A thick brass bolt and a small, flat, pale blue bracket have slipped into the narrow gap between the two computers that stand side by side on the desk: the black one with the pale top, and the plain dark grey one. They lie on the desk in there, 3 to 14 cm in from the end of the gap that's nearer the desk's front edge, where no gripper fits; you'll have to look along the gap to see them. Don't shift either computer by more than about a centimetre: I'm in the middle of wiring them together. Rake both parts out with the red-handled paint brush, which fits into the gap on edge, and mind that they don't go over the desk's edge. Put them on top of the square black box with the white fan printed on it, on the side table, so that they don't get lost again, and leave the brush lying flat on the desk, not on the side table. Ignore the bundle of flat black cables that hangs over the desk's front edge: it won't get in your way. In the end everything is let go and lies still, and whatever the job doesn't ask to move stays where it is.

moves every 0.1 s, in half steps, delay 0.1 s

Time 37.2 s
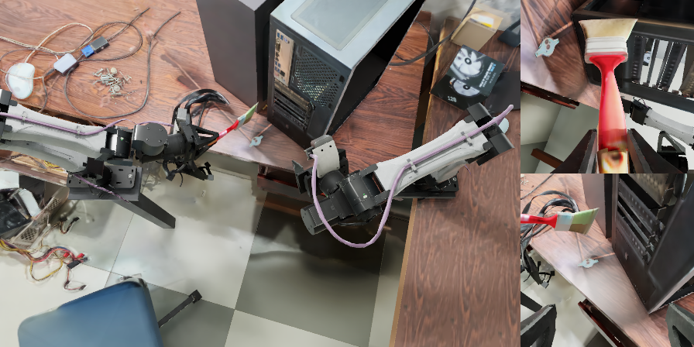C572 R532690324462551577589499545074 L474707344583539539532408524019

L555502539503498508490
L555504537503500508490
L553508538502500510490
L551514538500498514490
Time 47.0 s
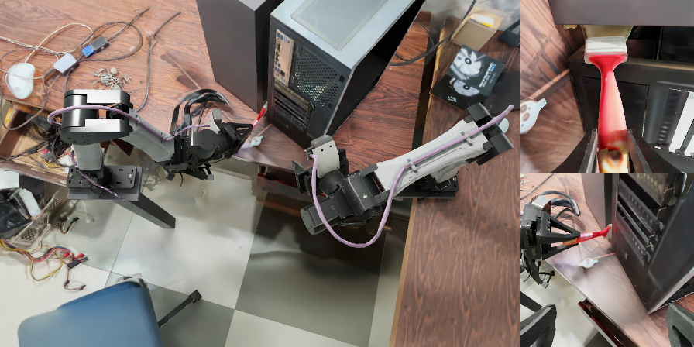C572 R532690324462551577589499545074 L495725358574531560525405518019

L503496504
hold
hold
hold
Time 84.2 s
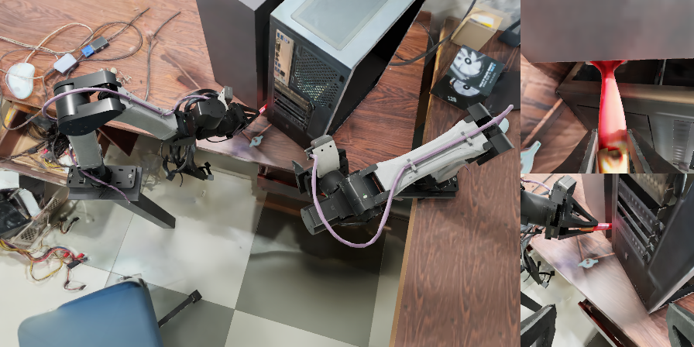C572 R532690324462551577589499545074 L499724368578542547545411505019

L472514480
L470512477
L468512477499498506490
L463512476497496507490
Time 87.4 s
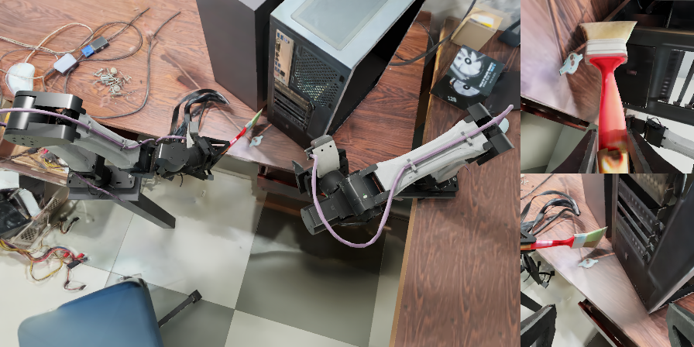C572 R532690324462551577589499545074 L478720342579538548531407522019

L470442505500504502490
L476434502501506494490
L479434506503504491490
L485460505503502495490
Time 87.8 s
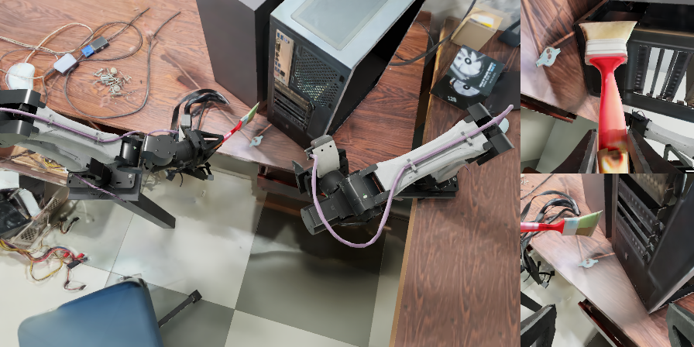C572 R532690324462551577589499545074 L475708342583533546525406522019

L488482504
L494500503503502506490
L494500503
L496496503
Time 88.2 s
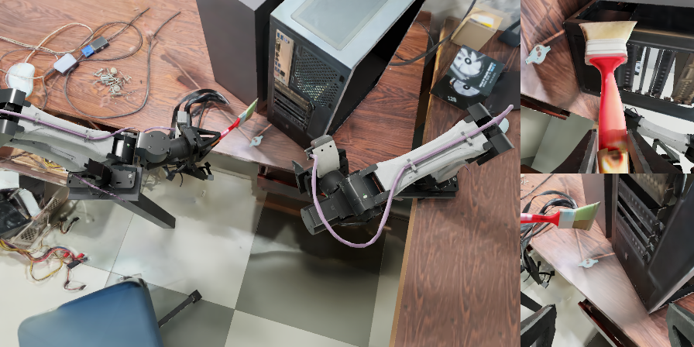C572 R532690324462551577589499545074 L474707342583533545525406522019

L496492503
L498490502
L498492502
L500496502
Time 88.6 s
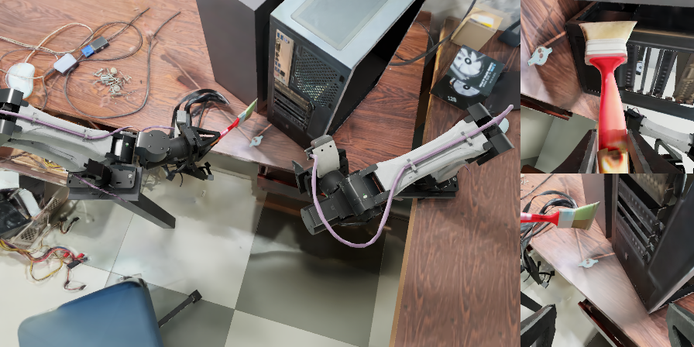C572 R532690324462551577589499545074 L473706343583533545526406521019

hold
hold
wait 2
L518504509507504503490
L536508520513508506490
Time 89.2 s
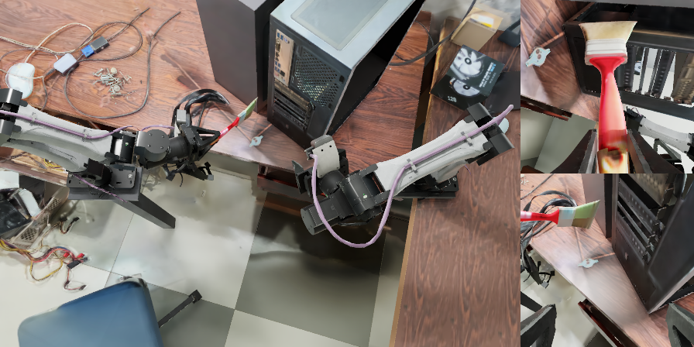C572 R532690324462551577589499545074 L474706343583533545526406520019

L550512534513508508490
L556512541511510506490
L556506545509510505490
L556506545507510503490
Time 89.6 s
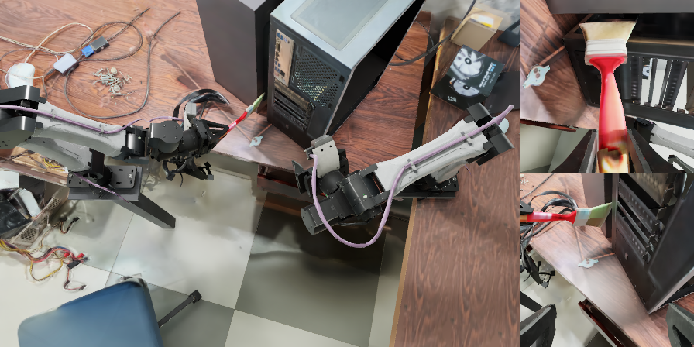C572 R532690324462551577589499545074 L481709351581536546533407515019

L556508543507508503490
L556514543507508503490
L554518542507508505490
L554520544507506505490
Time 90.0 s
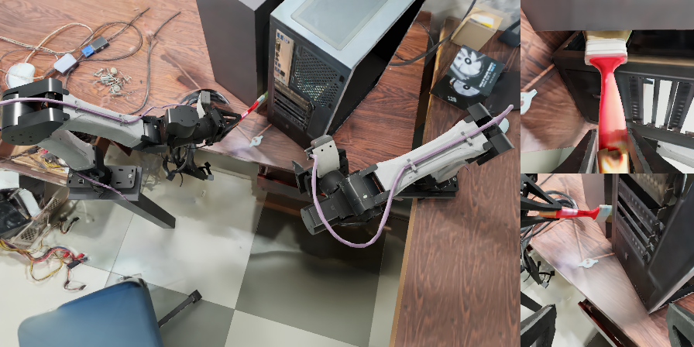C572 R532690324462551577589499545074 L489711360580538546537408512019

L552520542509506505490
L551522540509504503490
L540530530507504503490
L530536519506504501490
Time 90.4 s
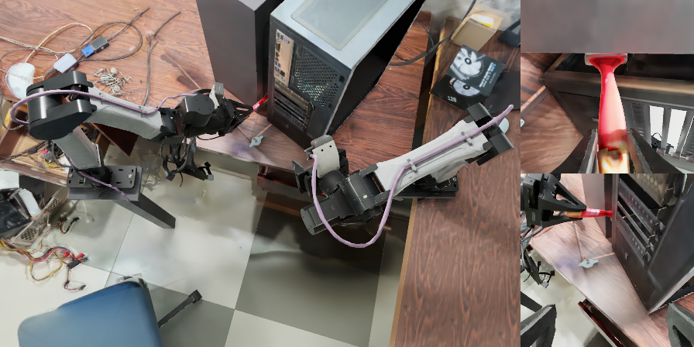C572 R532690324462551577589499545074 L496715367579539547540409509019

L518540509
L511538502
L508526501
L504520501
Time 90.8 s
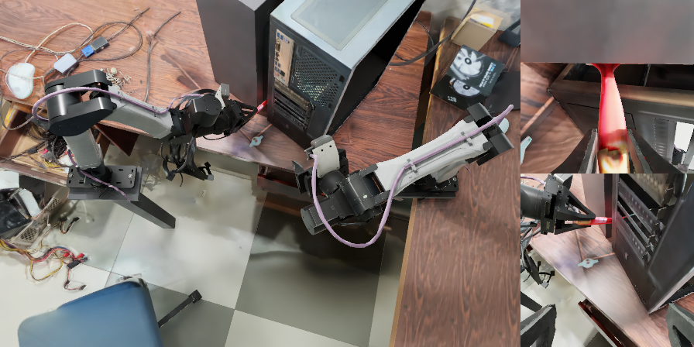C572 R532690324462551577589499545074 L498721368579540546541409507019

L502522500
L500526500
L496532499500500502490
L493534497
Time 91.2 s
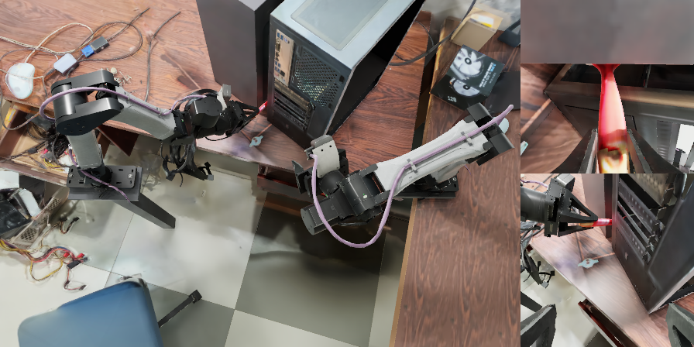C572 R532690324462551577589499545074 L499722369580538547540408506019

L491536497
L491538495499500504490
L491534495
L489530496
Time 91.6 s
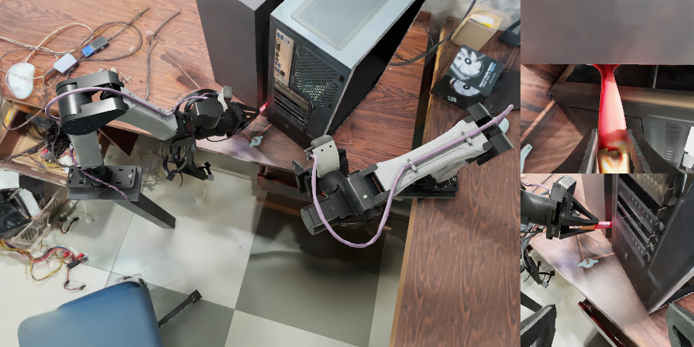C572 R532690324462551577589499545074 L499723369580538547540409506019

L489526496
L491526495
L491526495
L489526496
L491524495
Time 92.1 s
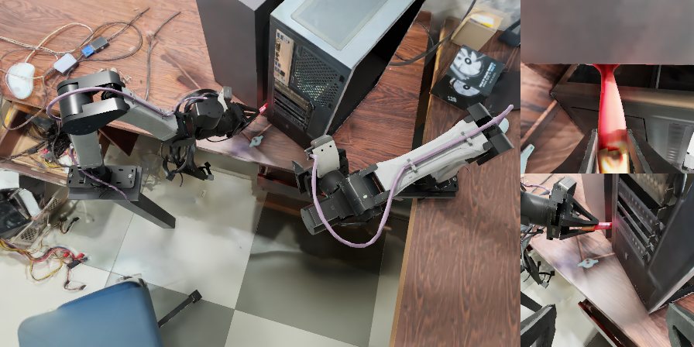C572 R532690324462551577589499545074 L499724369580538547540409506019

L493518497
L493516497
L493516497
L493516497
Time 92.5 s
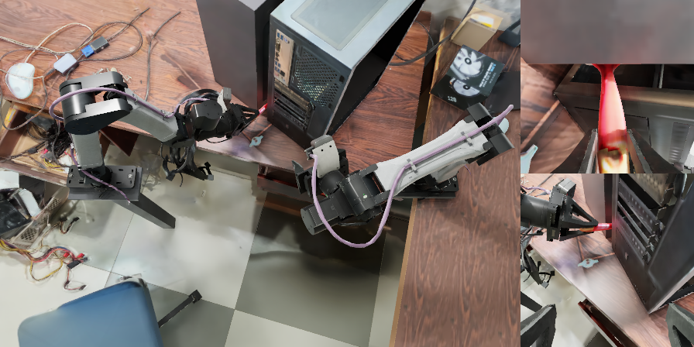C572 R532690324462551577589499545074 L499725369580537547539408505019

L495514497
L495514497
L495514497
L495514497
L495514497
L496514499
L496514499
L496514499
L496512499
L496512499
L496512499
L496512499
L496510499
L496510499
L496510499
L496510499
L496508499
L496508499
L496508499
L496508499
L498508498
L498508498
L493508497
L489508496
L485508492
L482510491
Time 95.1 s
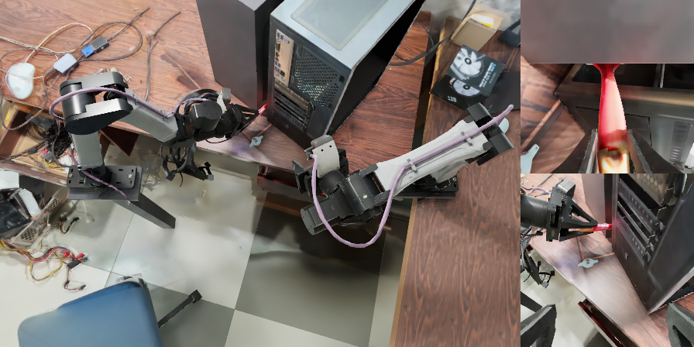C572 R532690324462551577589499545074 L498725369580537547539408505019

L480508489
L478506488
L477506486
L479504483
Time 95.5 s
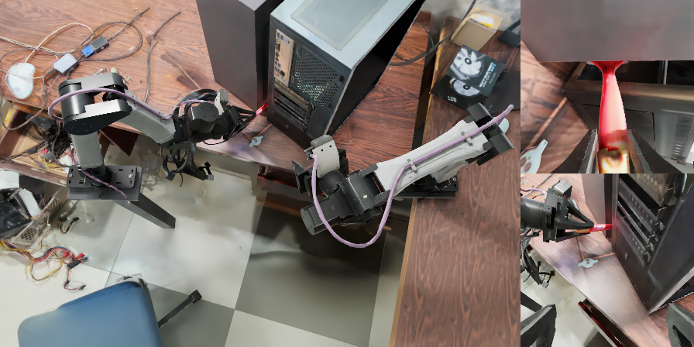C572 R532690324462551577589499545074 L496726367580537547539408505019

L481504481
L481502481
L481500483
L481500483
